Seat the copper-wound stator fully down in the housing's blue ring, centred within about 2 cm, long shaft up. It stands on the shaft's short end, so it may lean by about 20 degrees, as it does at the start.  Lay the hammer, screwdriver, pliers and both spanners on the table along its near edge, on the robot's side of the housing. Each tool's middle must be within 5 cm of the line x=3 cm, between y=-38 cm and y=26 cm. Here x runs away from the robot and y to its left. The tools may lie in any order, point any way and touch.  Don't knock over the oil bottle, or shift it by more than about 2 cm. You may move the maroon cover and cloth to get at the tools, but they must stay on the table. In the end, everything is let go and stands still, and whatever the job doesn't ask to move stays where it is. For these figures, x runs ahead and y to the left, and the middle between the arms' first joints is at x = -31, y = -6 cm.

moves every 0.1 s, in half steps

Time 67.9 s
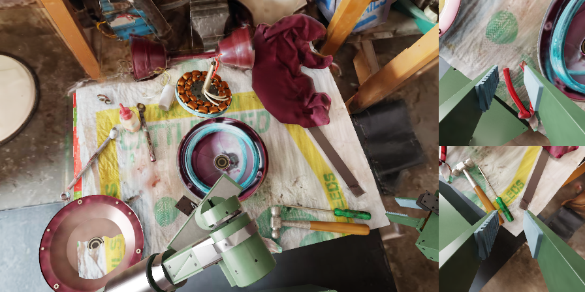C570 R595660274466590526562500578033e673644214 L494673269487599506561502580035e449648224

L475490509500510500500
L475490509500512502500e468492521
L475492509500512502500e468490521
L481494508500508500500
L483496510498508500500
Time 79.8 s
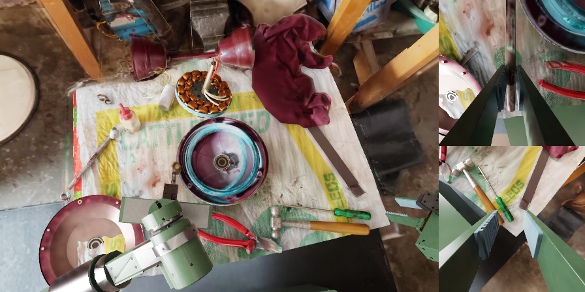C570 R595660274466590526562500578033e673644214 L480676273491599515599510493012e428649223

L507502473
L507502473e519516474
L507502475e521518470
L507504473
L507504473
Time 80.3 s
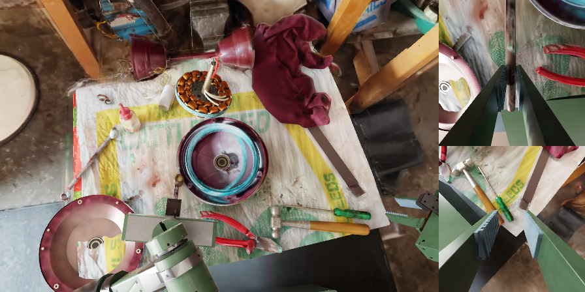C570 R595660274466590526562500578033e673644214 L481677266491599515599510493012e432653217

L507504473
L507504473
L507506473e520516468
L507506475e524516464
L507504473
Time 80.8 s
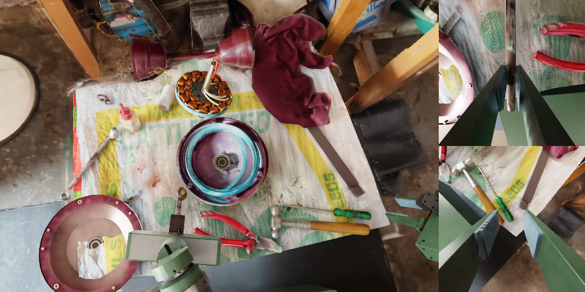C570 R595660274466590526562500578033e673644214 L483678259491599515599510493012e435656211

L505504474
L504514482
L503522488e514514463
L503526488e519516458
L504526486
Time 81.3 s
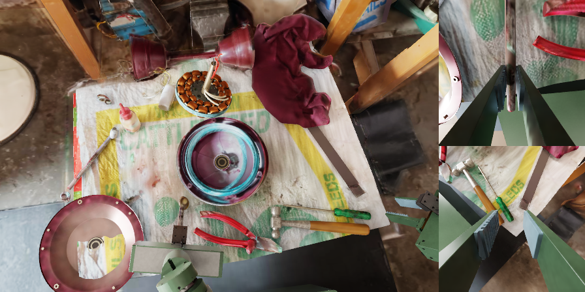C570 R595660274466590526562500578033e673644214 L484682255491599514599510493012e437659203

L501524494
L500526498
L500526498e518510464
L498522500e525510458
L500512498498498500516
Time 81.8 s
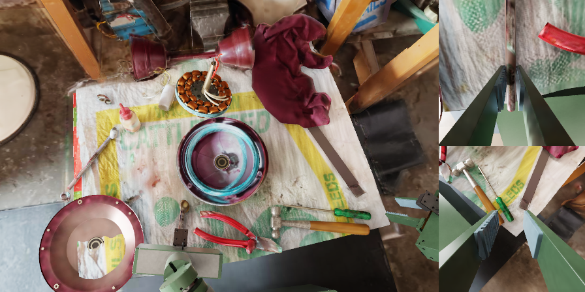C570 R595660274466590526562500578033e673644214 L484688254491598515599510494015e438661197

L500504498498500500516
L500500500500500500510
hold
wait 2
L502490500
L502478500
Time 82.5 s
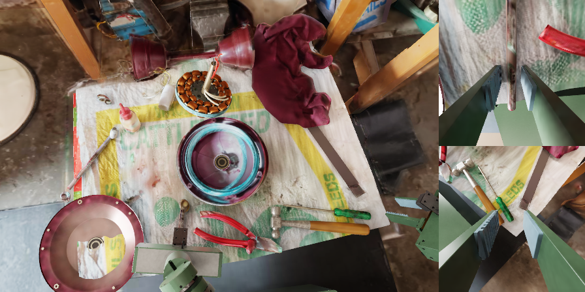C570 R595660274466590526562500578033e673644214 L484687254491599514599510494027e440661197

L502478500
L502478500e534500486
L500474500e540500482
L502484498
L502482500500500500506
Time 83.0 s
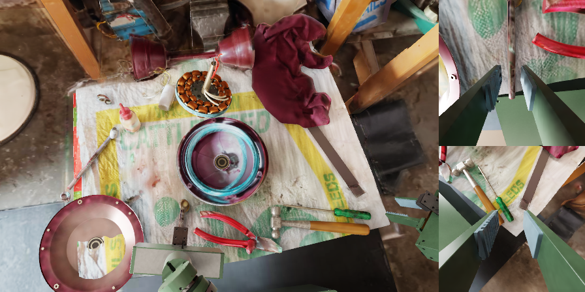C570 R595660274466590526562500578033e673644214 L484682254491599514599510493029e446660196

L500476500500500500506
L500478500e525498495
L500490500e521500488
hold
hold
